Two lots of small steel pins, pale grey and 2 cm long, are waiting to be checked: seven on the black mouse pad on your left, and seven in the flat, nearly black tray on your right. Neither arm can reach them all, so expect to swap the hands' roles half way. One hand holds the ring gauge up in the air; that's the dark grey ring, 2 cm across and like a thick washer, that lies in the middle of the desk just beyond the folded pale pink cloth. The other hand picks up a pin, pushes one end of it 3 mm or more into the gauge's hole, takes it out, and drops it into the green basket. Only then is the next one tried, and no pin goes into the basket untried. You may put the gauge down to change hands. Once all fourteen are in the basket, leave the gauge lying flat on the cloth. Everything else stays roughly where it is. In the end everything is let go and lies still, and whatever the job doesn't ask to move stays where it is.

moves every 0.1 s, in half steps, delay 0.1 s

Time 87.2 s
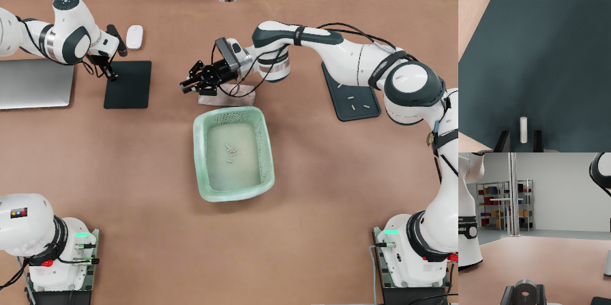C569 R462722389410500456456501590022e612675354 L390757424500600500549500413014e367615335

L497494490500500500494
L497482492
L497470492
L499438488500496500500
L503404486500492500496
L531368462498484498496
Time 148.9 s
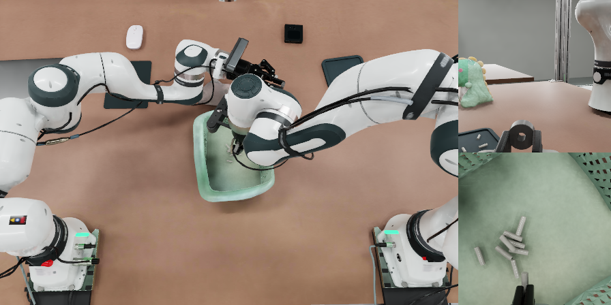C569 R511744348501600499548500588011e596606306 L544721390591500459459500409021e389680354

R506402498500500500513
R543370507
R577348514498496498500
R629376530496494500500
R670416541494490502500
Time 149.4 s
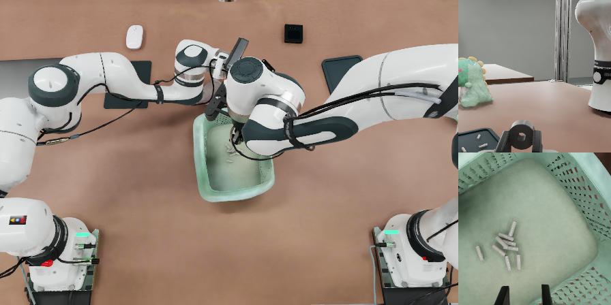C569 R512728353501600502547498588030e601601303 L544721390591500459459500409021e389680354

R700460549494490502500
R710488550494488500500
R701500553494488502500
R687502556494486506500
R673504565496486506500
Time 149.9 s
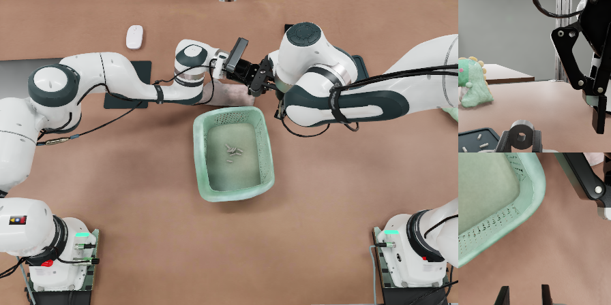C569 R546722368503600501541498591030e616593298 L544721390591500460460500409021e390680354

R668506574497486508500
R659510582497486508500
R653514589497486508500
R644518596499484508500
R636526600496484506500
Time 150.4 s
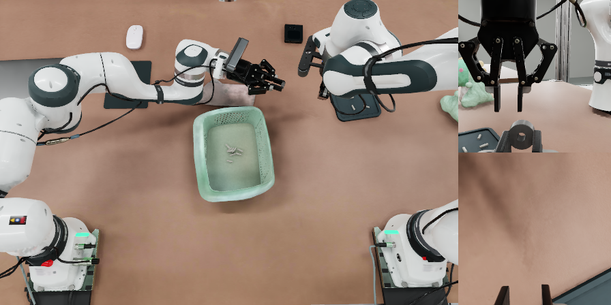C569 R578724387503600501533498594030e624592300 L544721390591500460460500409021e390680354

R628532609496484506500
R625536617496486506500
R622540625497486508500
R622544629497488508500
R608564628497488508500
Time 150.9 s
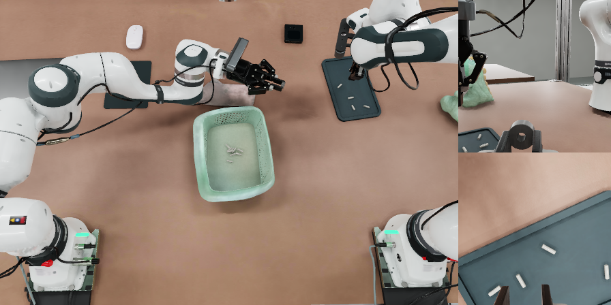C569 R606729408503600501525498597030e627596311 L544721390591500460460500409021e390680354

R596582625497488508500
R554602600497488508500
R518614579497490508500
R492602551499492508500
R478582534499494508500
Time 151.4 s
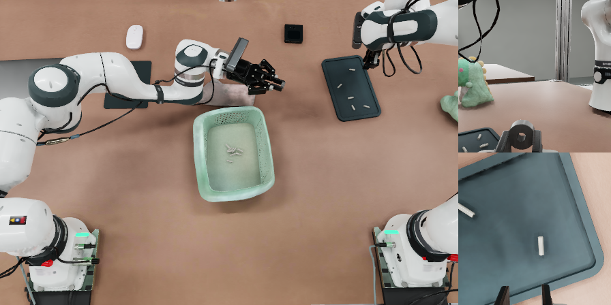C569 R623744427504600500519499598030e628608329 L544721390591500460460500409021e390680354

R479552520499496510500
R483530511501498510500
R486514507501498510500
R488508503501498510500
R488508501501498510500
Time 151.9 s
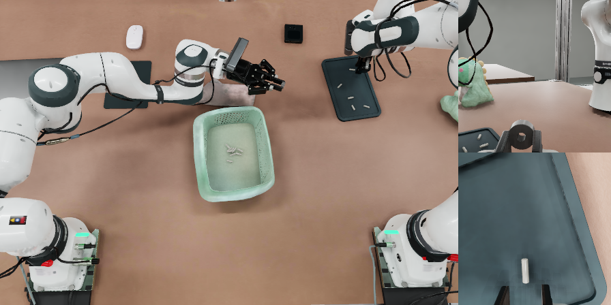C569 R621754430504600500517500599030e626615337 L544721390591500460460500409021e390680354

R488510499501500510500
R490512499499500510500
R490514499499500510500
R490510499499500510500
R490506501501500510500
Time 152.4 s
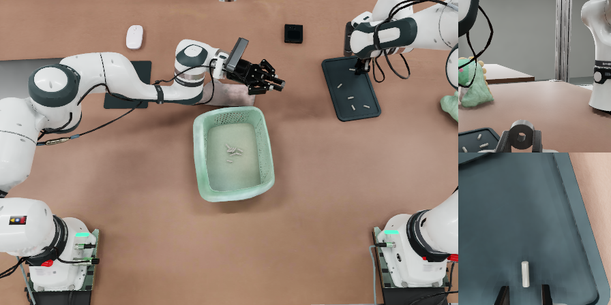C569 R621756430504600500517500599030e626616337 L544721390591500460460500409021e390680354

R490504501501500510500
R490504501501500510500
R490504499501500510500
R490504499499500510500
R492504497499500508500
R494504496498500506500
R496504496
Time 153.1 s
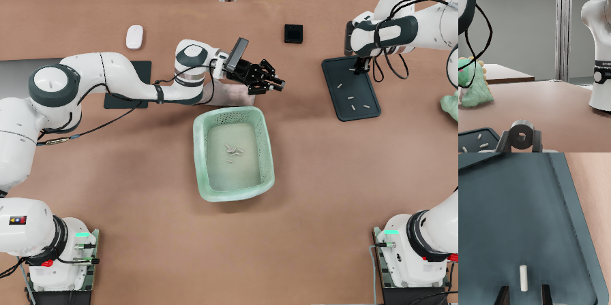C569 R621756430501600500517500599030e626616337 L544721390591500460460500409021e390680354

R496494496
R496482496
R492480497
R488478495
R488484495
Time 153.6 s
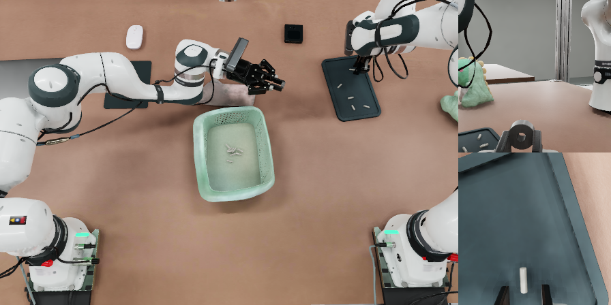C569 R620756431500600500517500599030e627616338 L544721390591500460460500409021e390680354

R489490493
R493496492
R498502494
R500506494
R500508494
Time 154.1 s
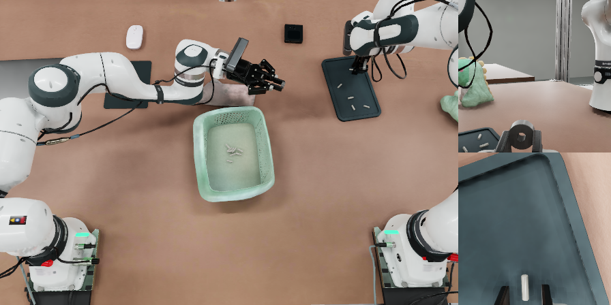C569 R619756430499600500516500599030e627616338 L544721390592500460460500408021e390680354

R500508494
R500508494
R500508494
R500508494
R500508494
R500508494
R500508494
R500508494
R500502494
R500496494
R500496494500500498470
R500496494500500498470
R500496494500500498471
R499492492500500498488
R499480492500500498495
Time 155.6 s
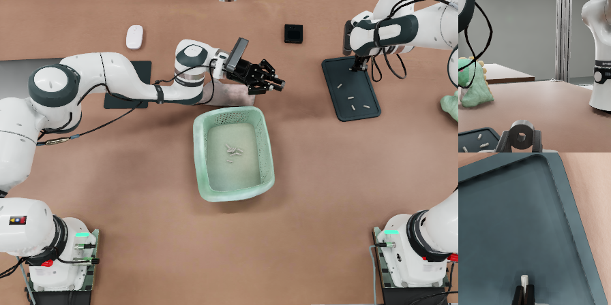C569 R619756431499600500516500599005e627616337 L544721390592500460460500408021e390680354

R499468492500500498495
R497432488500506498495
R493396486500512498495
R465360461498526498495
R437338433498536498495
R402354395498546496495
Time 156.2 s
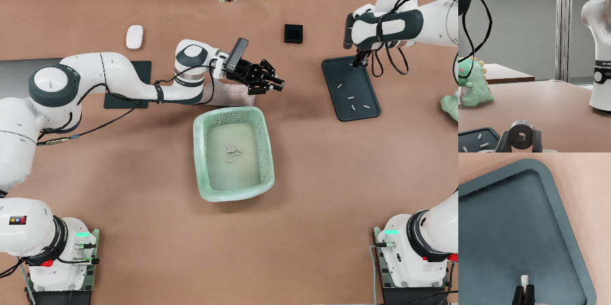C569 R616747431499600501522500597005e626612333 L544721390592500460460500408021e390680354

R380380365498550496495
R370408345498554494495
R374426341498556494495
R382432344497558492495
R388432350499556492495
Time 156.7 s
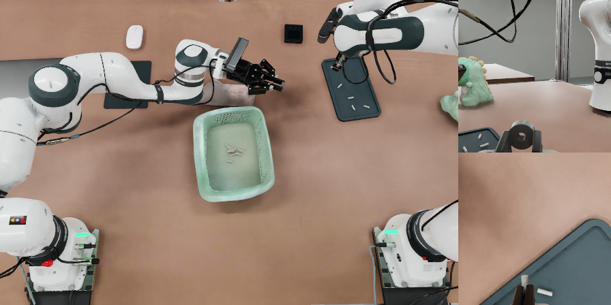C569 R588730411498600500552502585005e621600316 L544721390592500460460500408021e390680354

R391430356499552490495
R391430360501548490495
R390436392501540490495
R388446424503532492495
R411460469503520492495
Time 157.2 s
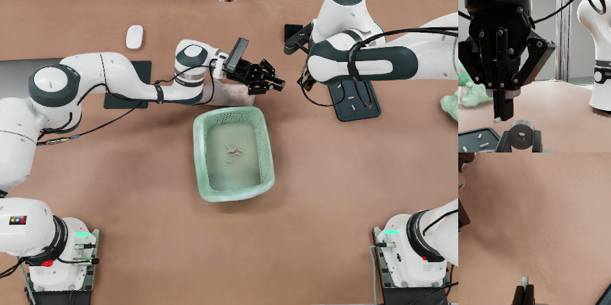C569 R561722388498600498576503565005e618595304 L544721390592500460460500408021e390680354

R432472505503512492495
R460480525503506490495
R474490534501504490495
R482494531501502490495
R484494525503502490495
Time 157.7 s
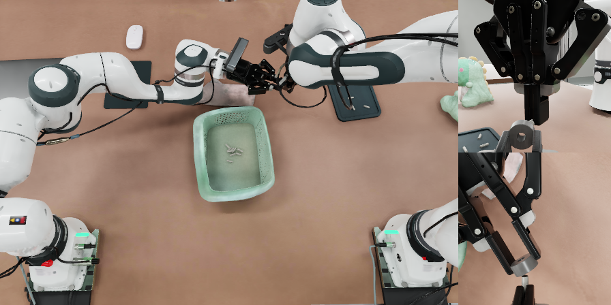C569 R547719385497600498579503561005e615596305 L544721390592500460460500408021e390680354

R482490523503502492495
R478486524505502492495 L502496494
R480484522506502494495 L503494492
R480482522508502493495 L505494492
R481482519508502495495 L505494490
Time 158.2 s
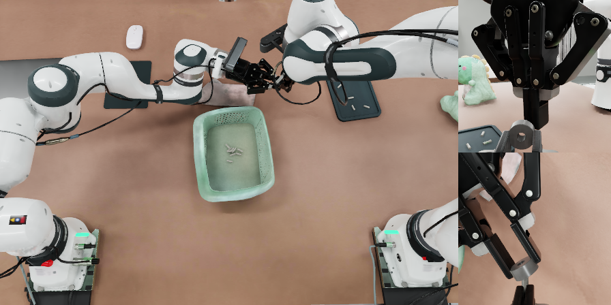C569 R546720387500600495580503560005e613598307 L543722392592501461461500408021e389680354

R481482517508502495495 L507494487
R483482517508502495495 L507494487
R483482517508500495495 L507494487
R483482517508500495495 L507494487
R483482517508500495495 L507494487
R497482510510500497495 L507494487
R512482505510498497495 L507494487
R532482500510498497495 L507494487
R550482496510498497495 L507494487
R558480496510498497495 L507494489
R562476495508498497495 L504496496
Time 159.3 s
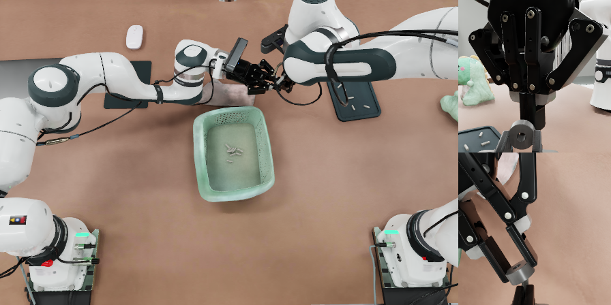C569 R548721387500600496580503560005e613598307 L544722390592500460460500408021e389680354

R548474498508498497495 L496498504
R532474500508498495495 L491502511
R514476503506498496495 L489502513
R502478506506496496495 L491502513
R493478509506496496495 L493502509
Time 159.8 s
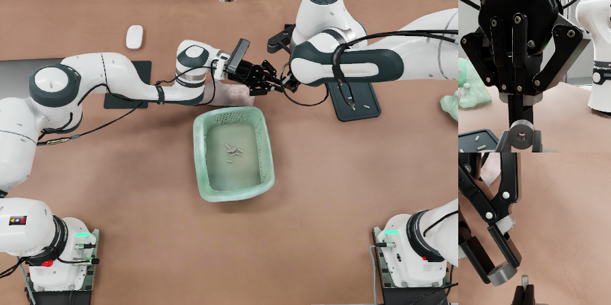C569 R551721387499600497580503560005e615596306 L545721389591500459459500409021e390680353

R485478513506498496495 L496502504
R479480518506498496495
R476486522506498494495
R474490522504500494495 L500502498
R472492524504500494495 L502502496
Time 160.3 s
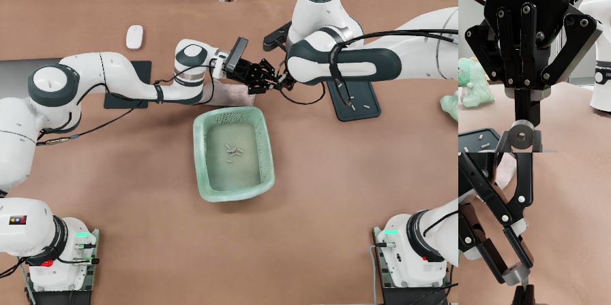C569 R547719388498600498579503561005e614597306 L543721391592500460460500408021e389680354

R476488522504500494495 L504500494
R481486519506502494495 L507498489
R483484519506502496495 L509494487
R485482519508502495495 L509494487
R490482521508502495495 L509494487
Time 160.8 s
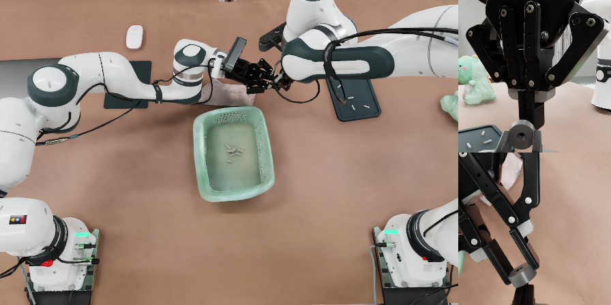C569 R545720388499600496579503561005e612598308 L543722392592501461461500408021e389680354

R490482521508502495495 L509494487
R490482521508502495495 L509494487
R490482521508502495495 L509494487
R489484517508490495495 L509494487
R487486515508478495495 L509494487
R487486519508458495495 L509494489
R486486523506444498495 L509494489
R486486523506438498495 L509494489
R486486523506436498495 L509494489
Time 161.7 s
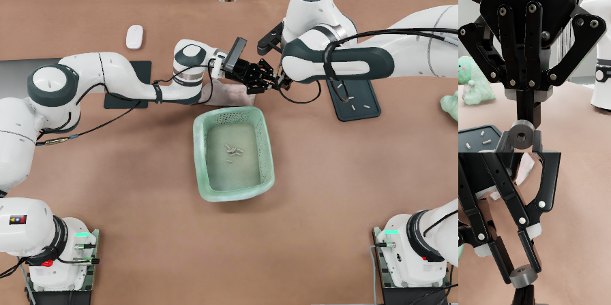C569 R546720389500600497566503575005e612598308 L543722391592500460460500408021e389680354

R486486523506446498495 L509494489
R488486521506456498495 L509494491
R488486521506472498495 L507494491
R487486519506484498495 L507494491
R487486519506492498495 L507494491
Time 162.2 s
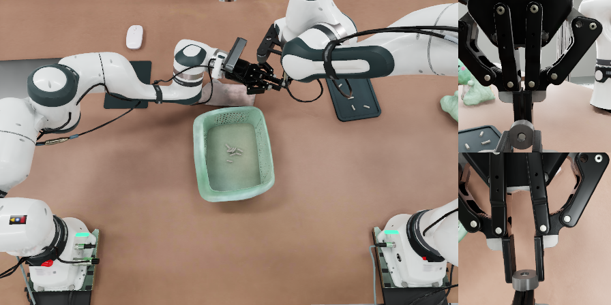C569 R546720390500600497542503591005e613599309 L543722391592500460460500408021e389680354

R487486517506494498495 L507494491
R487486517506496498495 L507494491
R487486517506496498495 L507494491
R487486517506496498495 L507494491
R487486517506496498495 L507494491
R501488508510494495495 L508494493
R512488501514494495495 L508494493
R518488497512494495495 L508494493
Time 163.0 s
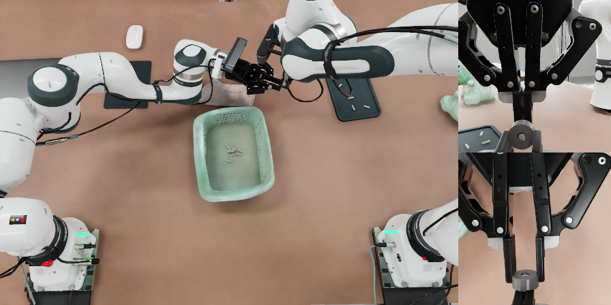C569 R546720390500600497540503591005e613599309 L543722391592500460460500408021e389680354

R526488494512496495495 L508494493
R531486492510498495495 L508492495
R537484491510498495495 L506490498
R546484493510498495495 L502490502
R552484492510498495495 L498492506
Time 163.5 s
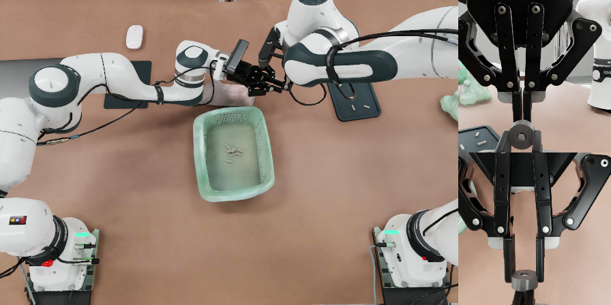C569 R547720388501600498539501592005e614598308 L544722389591501459459500409021e390680353

R561486489508498495495 L497494510
R573490484508498495495 L495496510
R578492468506498494495 L493500511
R578492450506498494495 L493500509
R525488430506498494495 L492506507
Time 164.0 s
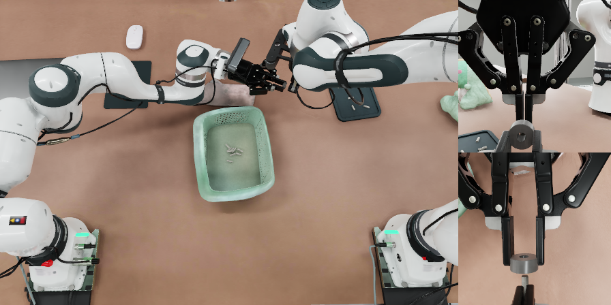C569 R553721386500600499540500592005e616596304 L545720389591500459459500409021e390680353

R469480414508498495495 L490514505
R416476400508500497495 L492514503
R386478392508504497495 L494514500
R374480393506506498495 L496510496
R370484399506508496495 L498506496
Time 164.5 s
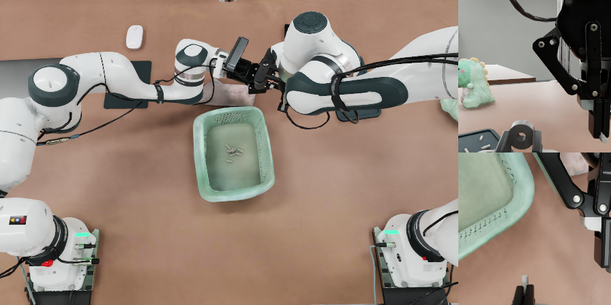C569 R541721369500600499539501592005e615594300 L544721391592500460460500408021e390680354

R369494412506508496495 L500502496
R368508420506510496495 L500498496
R391554438504510494495
R412592456504510494495
R449612486504510494495
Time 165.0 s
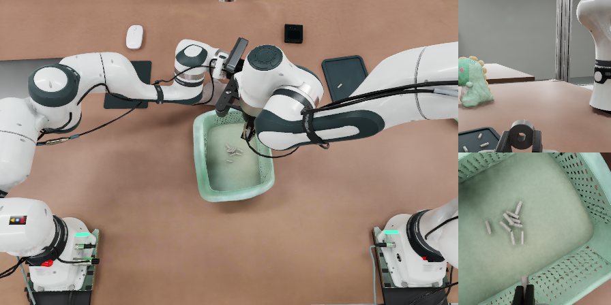C569 R516724348498600498543502590005e607597300 L544721390592500460460500408021e390680354

R472618506504510496495
R489590519506508498495
R498558524508506497495
R500510524510504497519
R500472520510502497519
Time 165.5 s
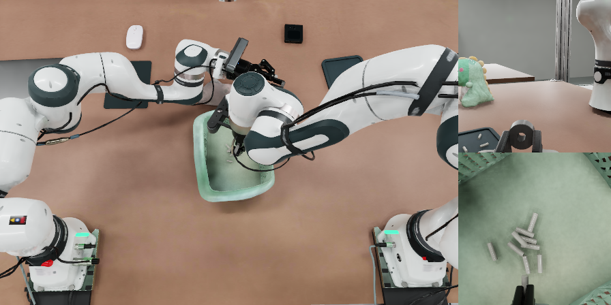C569 R511744345499600495547505588005e597605308 L544721390592500460460500408021e390680354

R501428518510500497519
R507398516510500495508
R542364521510494493500
R572342527508490493500
R624366543506484496500
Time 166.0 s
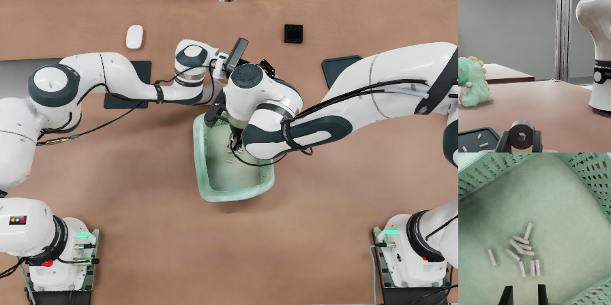C569 R510735349498600498547503588024e600603306 L544721390591500460460500409021e390680354

R664402554504480496500
R697446561504478496500
R711476560504476496500
R709490559502474498500
R699494557504474500500
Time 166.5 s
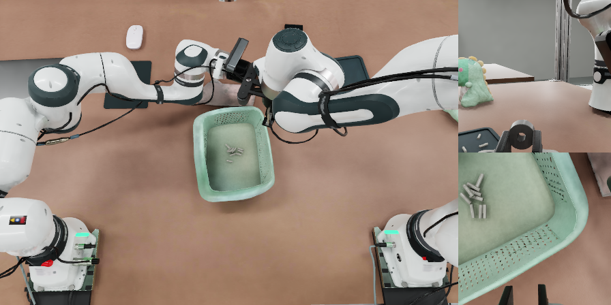C569 R535722362500600498534502594024e614594299 L544721390591500460460500409021e390680354

R693498558504472500500
R689500558504470500500
R685504556504470500500
R681508557504468502500
R677512557504470502500
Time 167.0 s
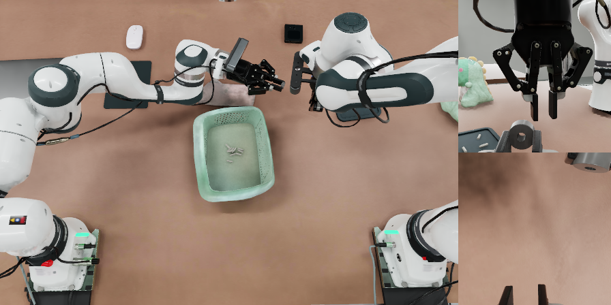C569 R570726376500600498516502599024e624591297 L544721390591500460460500409021e390680354

R675514557504470502500
R673518559504470500500
R667524562502470500500
R641552566502472500500
R618582569502474500500
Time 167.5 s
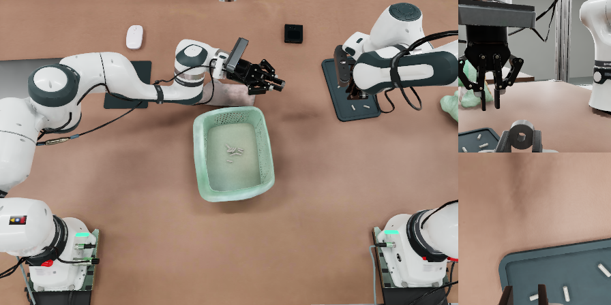C569 R602731389500600500496500600024e629592301 L544721390591500460460500409021e389680354

R567600559500476500500
R528608552498478498500
R501592540498482498500
R492570533500486500500
R494544523500490500500
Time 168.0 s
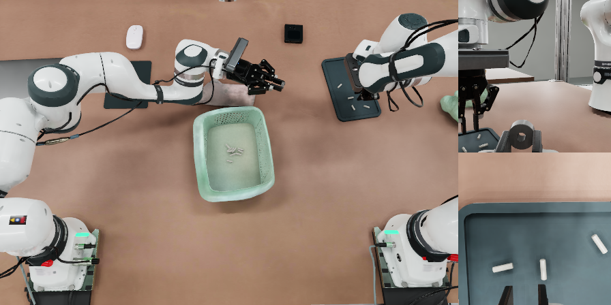C569 R614749397500600500483500598024e629598316 L544721390591500460460500409021e389680354

R495522516500494500500
R499508510
R499502508
R498500506
R498504504
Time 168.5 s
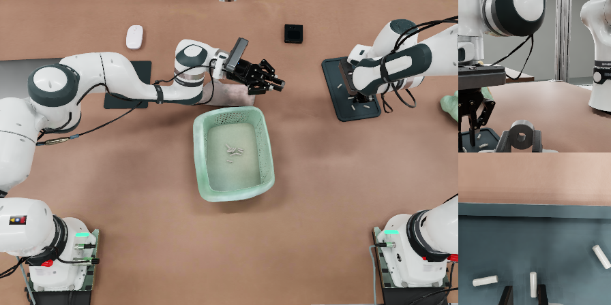C569 R614755399500600499480501598024e627603322 L544721390591500460460500409021e389680354

R500504504
R500506504
R500502506
R500502504
R500502504
R500502504
R500502504
R500502504
hold
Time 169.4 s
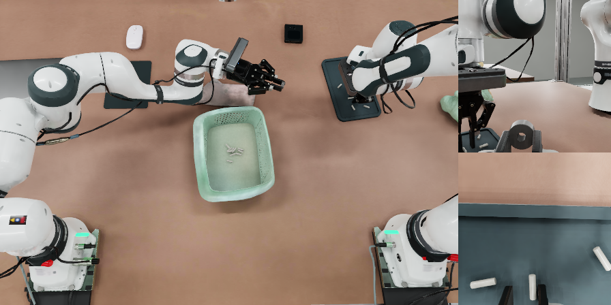C569 R614756399500600499480500598024e627603323 L544721390591500460460500409021e389680354

hold
R500488502
R500476500
R502474504
R504472504500504500500
R506480502
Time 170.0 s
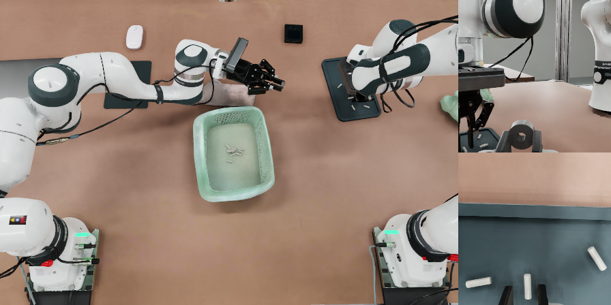C569 R613756401500600500479500598024e627603323 L544721390592500460460500408021e389680354

R506486500
R506494496
R504500496
R502504496
R500506498
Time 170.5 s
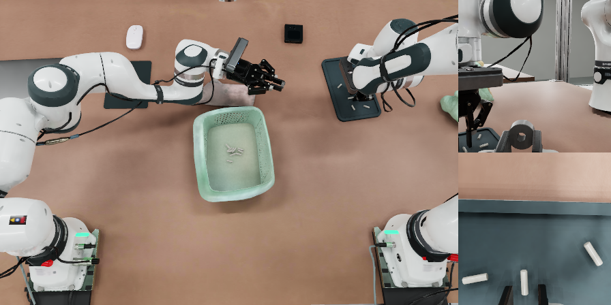C569 R614756401500600500480500598024e627603323 L544721390592500460460500408021e389680354

R500502500
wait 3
R500496498
R500492498
R500492498500502500476
R500492498500500500476
R500492498500500500477
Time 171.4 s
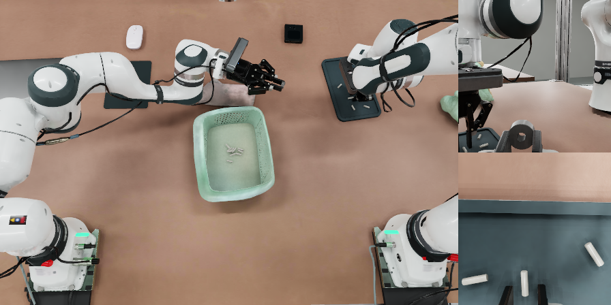C569 R614756401500600500480500598015e627604324 L544721390592500460460500408021e389680354

R502492496500500500493
R502480496500500500495
R502468496500500500495
R498434494500514500495
R493400492500526498495
R464360479498546498495
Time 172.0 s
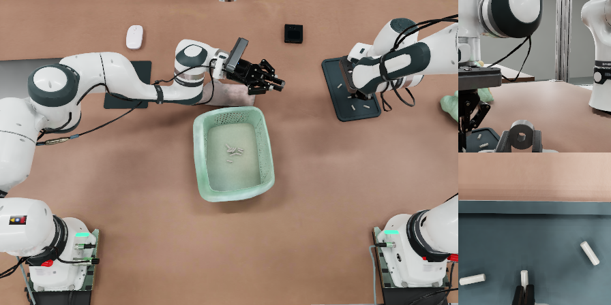C569 R614755402499600500483500599005e627603322 L544721390592500460460500408021e389680354

R433332463500560498495
R389342442500574498495
R358364424502582498495
R343394413500586496495
R341416408500588496495
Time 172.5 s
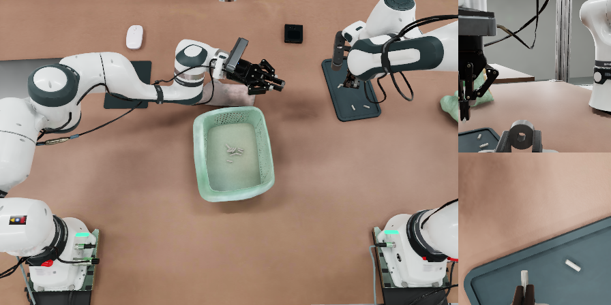C569 R596732398499600500525500597005e626595308 L544721390592500460460500408021e389680354

R347426413500586494495
R352426423500584494495
R362432452499572492495
R368440480501564492495
R398456508501544492495
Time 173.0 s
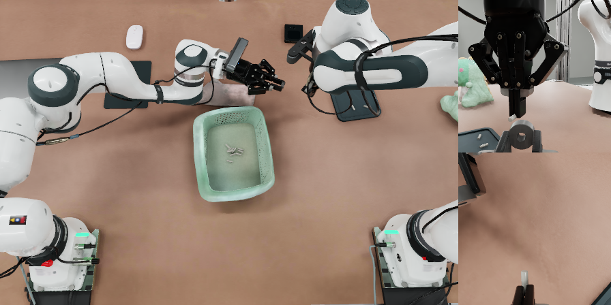C569 R563722383498600498571503571005e621593301 L544721390592500460460500408021e389680354

R422476528501526492495
R451492536501512492495
R470498534501506490495
R480498528503504490495
R484492521503502490495
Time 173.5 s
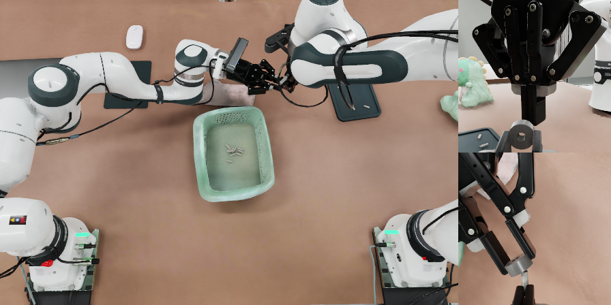C569 R548719386497600497580504559005e616596306 L544721390592500460460500408021e389680354

R481486517505500492495
R479484518505500492495 L504496494
R483484515506500494495 L503496492
R483484515508500493495 L505496492
R485484513508500495495 L505496490
